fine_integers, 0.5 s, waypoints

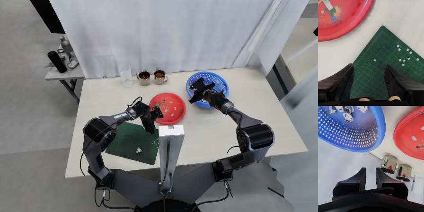R 412 -218 206, 73 14 -66, -46 82 -34, 18. L 263 63 76, 6 -12 -99, -95 -32 -2, 49. Camera -161 35 972, 53 -3 -85, -6 -100 0
41183,-21840,20566,-7400,21792,-1431,1831,26281,6261,7627,24949,-17989,1849,4921

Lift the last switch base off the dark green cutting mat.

37443,-12393,26596,-7566,17163,477,1892,17065,12367,6763,20217,-23447,658,5014
